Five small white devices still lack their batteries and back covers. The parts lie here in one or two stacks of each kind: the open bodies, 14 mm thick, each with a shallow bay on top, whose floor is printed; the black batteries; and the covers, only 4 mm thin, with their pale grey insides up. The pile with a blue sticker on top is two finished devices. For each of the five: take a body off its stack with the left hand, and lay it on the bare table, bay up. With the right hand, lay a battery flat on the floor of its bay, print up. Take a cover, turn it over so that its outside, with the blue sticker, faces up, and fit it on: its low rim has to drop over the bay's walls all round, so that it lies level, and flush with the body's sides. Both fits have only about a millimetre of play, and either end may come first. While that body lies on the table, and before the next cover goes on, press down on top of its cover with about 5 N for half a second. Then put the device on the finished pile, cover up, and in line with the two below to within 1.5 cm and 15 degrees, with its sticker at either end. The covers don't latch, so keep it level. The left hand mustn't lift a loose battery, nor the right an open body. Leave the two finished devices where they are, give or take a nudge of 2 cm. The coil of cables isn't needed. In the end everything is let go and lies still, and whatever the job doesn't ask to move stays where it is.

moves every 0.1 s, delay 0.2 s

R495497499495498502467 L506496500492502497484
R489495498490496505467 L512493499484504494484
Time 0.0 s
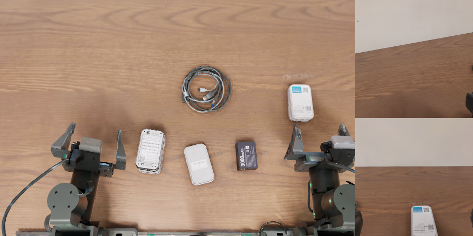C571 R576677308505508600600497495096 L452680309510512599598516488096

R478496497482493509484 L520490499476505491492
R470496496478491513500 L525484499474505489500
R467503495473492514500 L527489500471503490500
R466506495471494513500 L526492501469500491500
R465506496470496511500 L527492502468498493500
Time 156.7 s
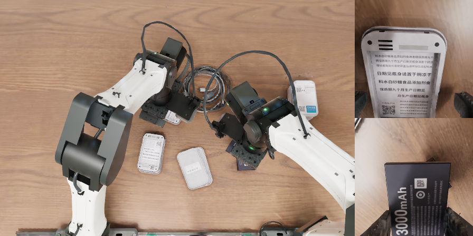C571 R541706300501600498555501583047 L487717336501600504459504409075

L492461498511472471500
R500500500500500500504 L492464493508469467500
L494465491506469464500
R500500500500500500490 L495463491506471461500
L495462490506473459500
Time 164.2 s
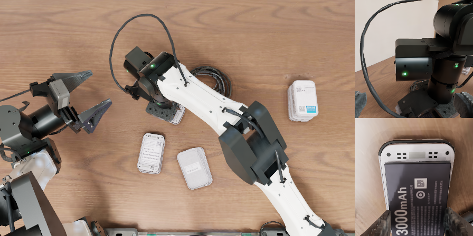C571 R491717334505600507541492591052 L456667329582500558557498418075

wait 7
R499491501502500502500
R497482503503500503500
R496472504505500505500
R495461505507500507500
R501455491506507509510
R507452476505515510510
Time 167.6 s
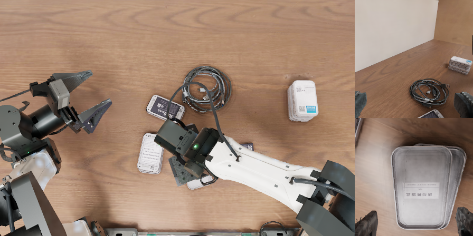C571 R508712291493600504594505535070 L456667329582500558557498418075

hold
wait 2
R501508498498499498500
R501516497497499495500
R503520496496499494500
R503518497497500495500
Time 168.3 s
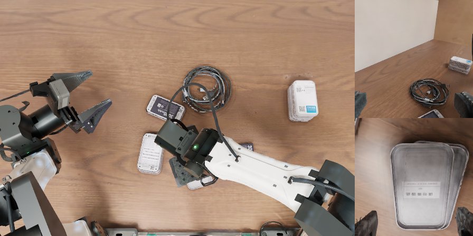C571 R508715290495600502594504535070 L456667329582500558557498418075

R501509499498500497500
R501506499
R501503499
R501502500
hold
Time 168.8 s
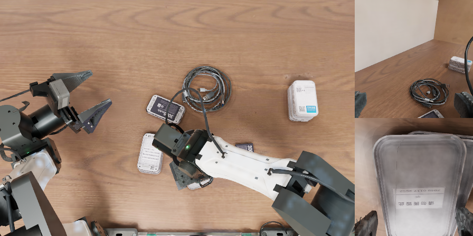C571 R509720289500600499594500535070 L456667329582500558557498418075

hold
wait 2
R500501500500500499493
R500501500500500499493
hold
R500500500
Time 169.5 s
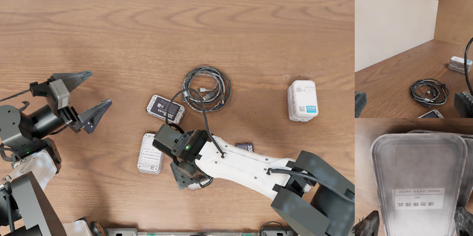C571 R509720289501600498594500535064 L456667329582500558557498418075

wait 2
R500500501500500500490
R500500501500500500490
R500500500500500500494
R500500500500500500495
R500500500500500500495
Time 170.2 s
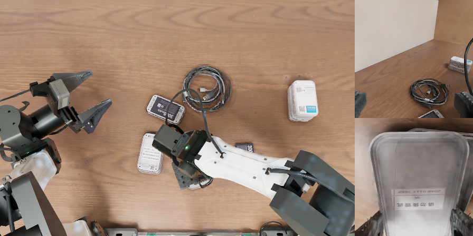C571 R509720289501600498594500535059 L456667329582500558557498418075

R498493502501500502505
R495485504503500504500
R493477505505500507500
R490468507506500510500
R507465508506500509500
R525468508504500506500
R538477508502500504500
R542485508
R528490504501497502500
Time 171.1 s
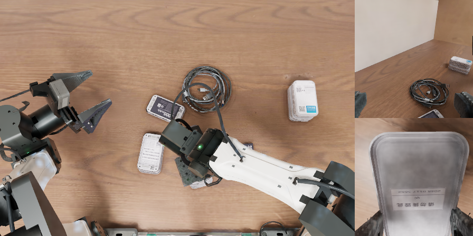C571 R514711292494600504594505533059 L456667329582500558557498418075

R514492500501496501500
R504493498501496502500
R503494499501497502500
R503494499
R502493499
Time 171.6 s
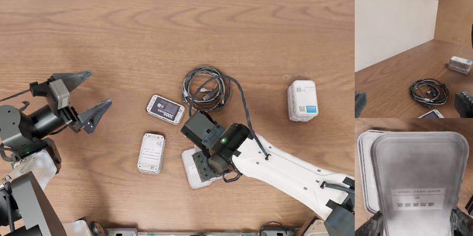C571 R520711292494600503594505535059 L456667329582500558557498418075

R502494500
R502497500
hold
hold
hold
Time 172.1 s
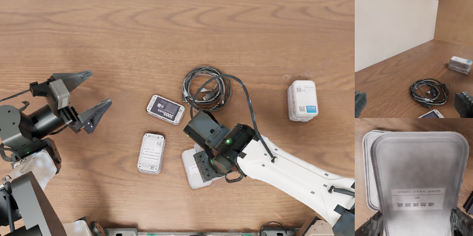C571 R520709293492600505593506536059 L456667329582500558557498418075

hold
R500493503500501510500
R500487506501501521500
R498480509503499532500
R494476508505495538500
R493476505507490539500
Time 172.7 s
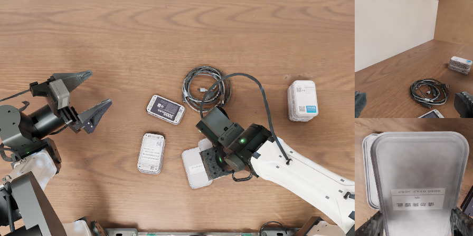C571 R523706295475596508592521533059 L456667329582500558557498418075

R492475502509487539500
R491474501512484537500
R490473500515482536500
R490471499519480535500
R491471498521480533500
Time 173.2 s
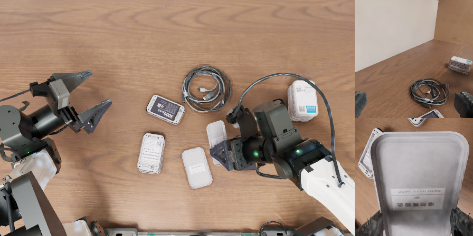C571 R523697302431569521569555546059 L456667329582500558557498418075

R493470497524479530500 L515500494500506500500
R494471496526478527500 L530500488500511500500
R495475495526477523500 L549500479500519500500
R497480494525477520500 L561502471499524500500
R498482494526478516500 L567506467497526499500
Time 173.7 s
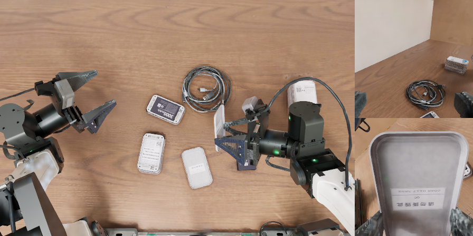C571 R522684308407527525535547581059 L463666327587500550550501414075

R499484495526478513500 L567506466496526499500
R496488495522480508500 L566507466495526499500
R494491497517482505500 L565507467495525500500
R486490500512487503500 L558506474495520500500
R478492503505492501500 L551505483497514500500
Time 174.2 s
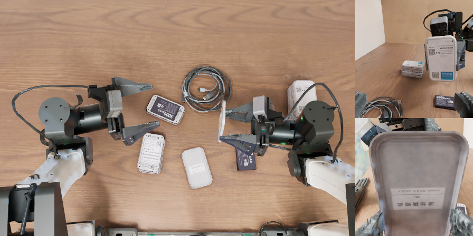C571 R522675308400502508508507599059 L492666314599500513513501401075

R482497502500495500500 L539502495499506500500
R489498504 L532504503
R494498507 L519504506
R495499507 L510504507
R495499507 L504505507
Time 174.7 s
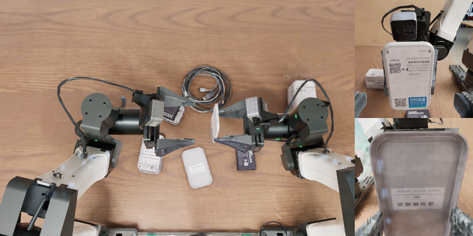C571 R518673307400501500500503600059 L508666308600500499499500400075

R495499507 L503505505
R496500506 L503505504
R498501504 L502503503
R499501503 L502501501
hold
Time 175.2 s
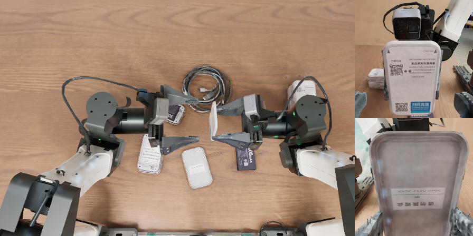C571 R517673309400501500500502600059 L509667309600501501501499400075

hold
hold
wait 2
L508501500
L516501501498501500500
L519501502
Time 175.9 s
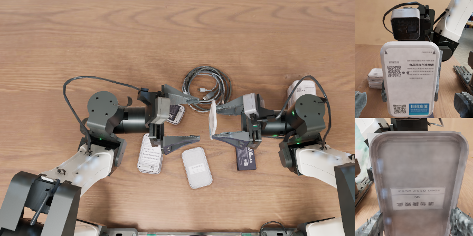C571 R517673309400501500500502600059 L510667309600501500500498400075

L517500503
L511500503
L507500503
L503500502
L502500501
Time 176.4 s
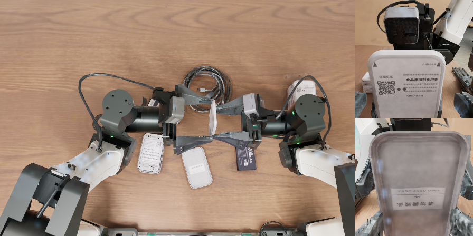C571 R517673309400501500500502600059 L517668309600501499499497400075

hold
hold
hold
hold
L500500500499500500478
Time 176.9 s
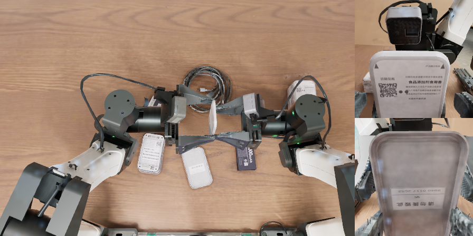C571 R517673309400501500500502600059 L517668309600501500500497400075

L500500500499500500478
L500500500500500500489
L500500500500500500495
L500500500500500500495
L500500500500500500494
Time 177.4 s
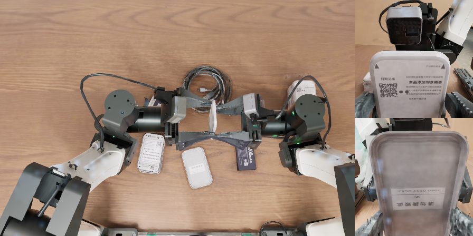C571 R517673309400501500500502600059 L517668309600501500500497400060

R500500499500500500527 L499500500500500500504
R500500499500500500527
R500500499500500500515
hold
hold
hold
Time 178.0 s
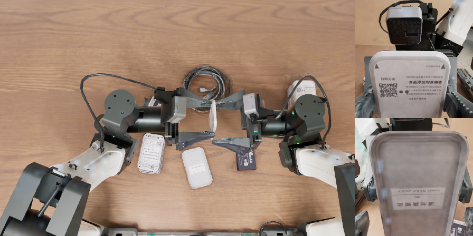C571 R516673309400501500500502600085 L517668310600501500500497400060

R508500506500504500500
R516500513500507500500
R527500521500512500500
R536500527500515500500
R531507524491520497493 L492509509501491506500
R522513519482522495493 L484518518502483511500
R517511516483525488500 L475519527512478520500
R519512518485527482500 L469520533519476527500
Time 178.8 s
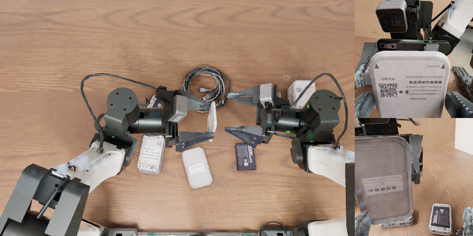C571 R526677317402506519520521596079 L516673311599509505506486401060

R520511522489525475500 L469518538525481533500
R521508528492522470500 L469514542528487538500
R521509528492518466500 L469515542525494541500
R520511526491514463500 L468517540523499543500
R521512525490509460500 L469521539518506544500
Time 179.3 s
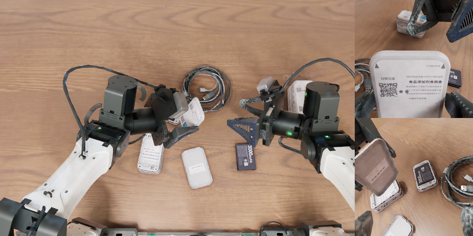C571 R533686320419547535555544571079 L504685320582550526530500405060

R522517525488506459500 L468526536513510545500
R523520524488502458500 L470525535509515544500
R523520522488499458500 L472523532507519542500
R523518521488495459500 L474522530503523540500
R523516520488492460500 L475522527500526538500
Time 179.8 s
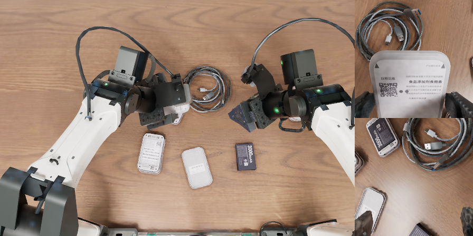C571 R538693325456588517577527558079 L492695331545586521513517402060

R521514519491491465500 L478522526498527535500
R518512517493490470500 L479523524496528532500
R514507513497493480500 L489528516496524524500
R510503510500495489500 L497533509497520516500
R507500506501497495500 L504530499497515510500
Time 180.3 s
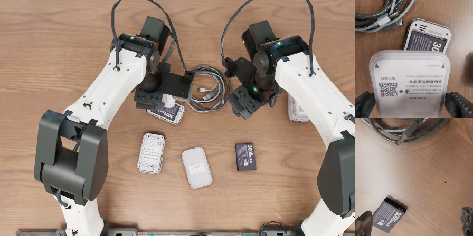C571 R543698330496600497577505564079 L485704340508600505477507403060

R505499503501498497500 L509524494496512506500
R503500502 L509515494497508503500
R502500501 L508511496498506502500
L505507499499504501500
L503505500
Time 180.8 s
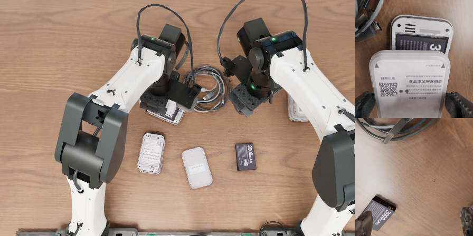C571 R544698331500600498576502565079 L487713338499600500465499406060

L503504501
L503504501
L503504501
L503504501
L502503500
L502502500
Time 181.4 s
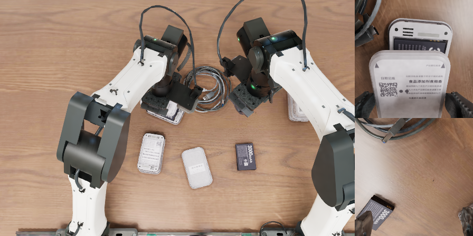C571 R544698331500600498575501566079 L487714338498600499463498407060

hold
hold
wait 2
L496487504500498499500
L491474507501497499500
L493483509502497499500
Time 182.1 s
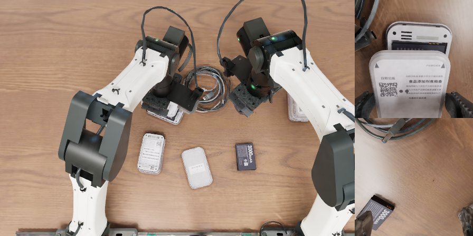C571 R544698331500600498575501566079 L488713338498600499462498408060

L493498508502497499500
L498508501499499500500
L502514495496501501500
L503515494496501501500
L503511495497501501500
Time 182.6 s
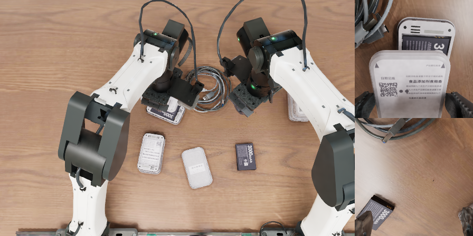C571 R544698331500600498575501566079 L488712340498600498462498407060

L503504496
L502502498
L500502498
L499502499
L500502499
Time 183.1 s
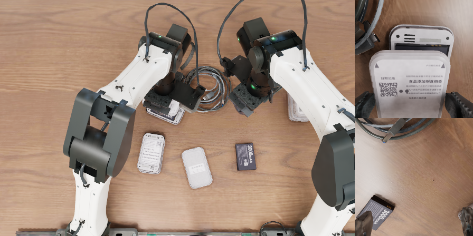C571 R544698331500600498575501566079 L489714339497600496461495408060

L500502499
L499502499
hold
L499501498
L499501498
L499501498
L499501498
L499501498
L503507494498501500500
L506512491496502501500
L507513490496503502500
L508513490496503502500
L505509493497502501500
L502506495
L500504497
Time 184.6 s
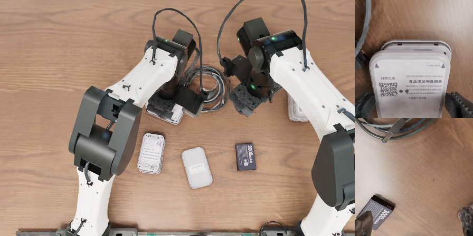C571 R544698331500600498575501566079 L491718336495600493459491409060

L500503498
L500502498
L500502498
L500502498
L500502498
L501502499
L501501499
hold
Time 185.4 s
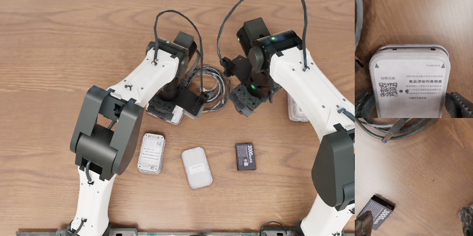C571 R544698331500600498575501566079 L490719336495600492459490409060

hold
hold
L501499500500500500514
L500499500500500500507
hold
hold
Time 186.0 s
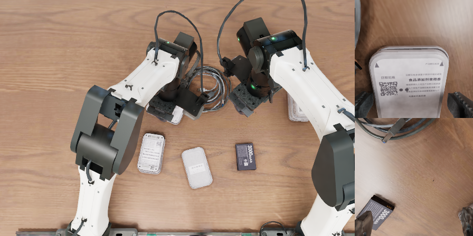C571 R544698331500600498575501566079 L491719335495600491459490410070

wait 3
L500499500
L499498499499500500500
L498497497498500501500
L498497496
L497497495498500501500
L497497495497500501500
L497497495
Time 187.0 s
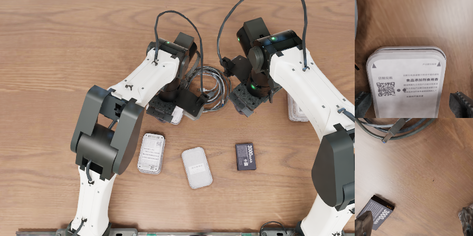C571 R544698331500600498575501566079 L490719335495599491459489410067

L499497498
L499498500
L499498500
L499498500
L500498500
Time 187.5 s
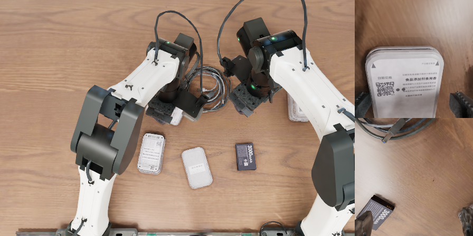C571 R544698331500600498575501566079 L490719333494599488459487410067

L500498501
L500498502
L500498502
L501498502
L501499502
hold
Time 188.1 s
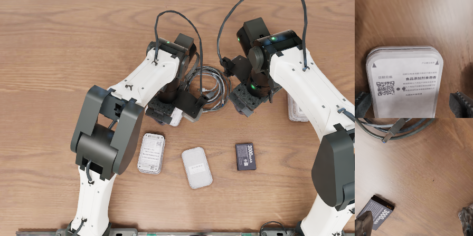C571 R544698331500600498575501566079 L490719333494599488459486410067

hold
hold
L501492503503500499511
L502484505505500498511
L503475507507500497506
L504465509510500496500
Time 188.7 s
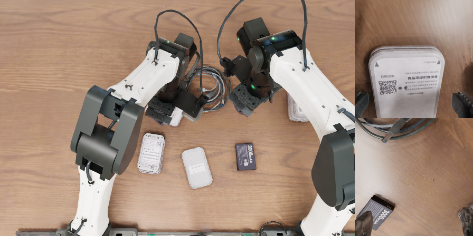C571 R544698331500600498575501566079 L490719333494599488459486410077

L503470510513500494500
L500479510515500494500
L496494505513501495500
L492506499509501496500
L491507497505500498460
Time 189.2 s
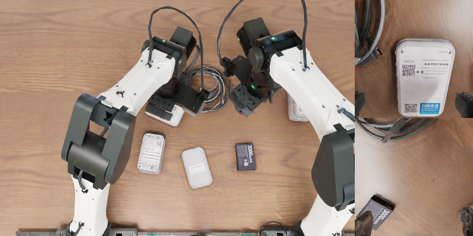C571 R544698331500600498575501566079 L492713337501600502457502410077

L491502496502500500460
L493499498502499500473
L494500499501499500492
L493504497500499501500
L492508496499499502500
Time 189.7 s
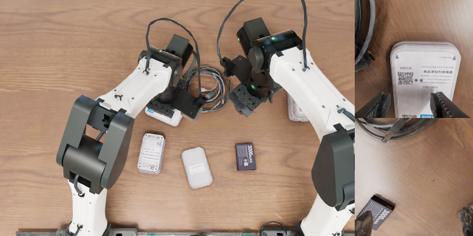C571 R544698331500600498575501566079 L491717336502600504456504410031

L491515494497499502500
L491522492495499503500
L491521493495499503500
L491516493496498503500
L492514494497498502500
L492514494497499502500
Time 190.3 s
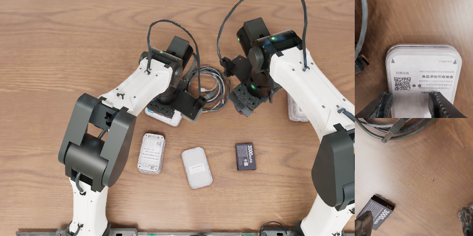C571 R544698331500600498575501566079 L491719336501600503456503410031

L492514494497499502500
L491514494497499502500
L492514494497499502500
L492513494497499503500
L492513494497499503500
L492513494497499503500
L492513494497499503500
L492513494497499503500
L492513494497499503500
L492513494497499503500
L492513494497499503500
L493499497501499501500
L495485501504499499500
L496478502506499498500
L497470504508499498500
L493464502508491497500
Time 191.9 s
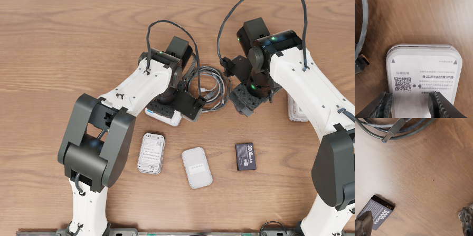C571 R544698331500600498575501566079 L490718336502600503456503410031

L488460501507483497500
L481465496505470497500
L476472492504461496500
L473478488503456496540
L472479489503454496540
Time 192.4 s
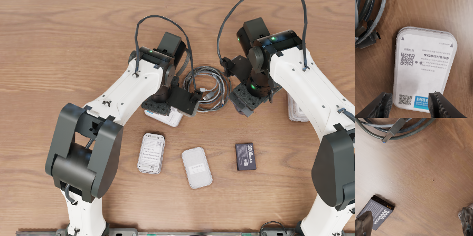C571 R544698331500600498575501566079 L486711335503600507476508403031

L473479490503453496529
L474479490503452496510
L474479490504452496505
L474480490504451496500
L473480490504451496500
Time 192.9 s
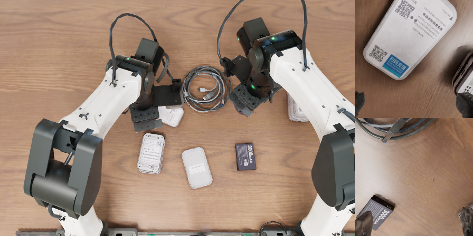C571 R544698331500600498575501566079 L475709329502600506530505405079

L473481490504451496500
L473481489504452496500
L473482488503452497500
R483501502501496501500 L473482488503452497500
R465502504503493502500 L473483488504452497500
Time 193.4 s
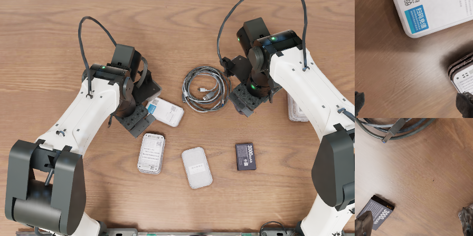C571 R544698331500600498575501566079 L465706324502600508578504437079

R443503505505489503500 L472484487504452497500
R430503506506487504500 L472484486503452497500
R425502508506487506500 L473484487503453497500
R425502508506487506500 L474485487503454497500
R425502508506487507500 L478485488504459497500
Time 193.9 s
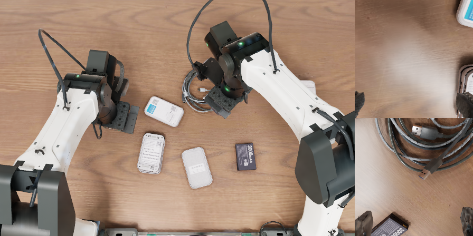C571 R523699333498600503564499577079 L455703319501600509599500490079

R424502507505487508500 L480486489503463498500
R427505506504487508500 L488488492503475499500
R430507505503487508500 L493490495503484500500
R452518502502491506500 L496491496503491500500
R471527499500494504500 L496491497503494501500
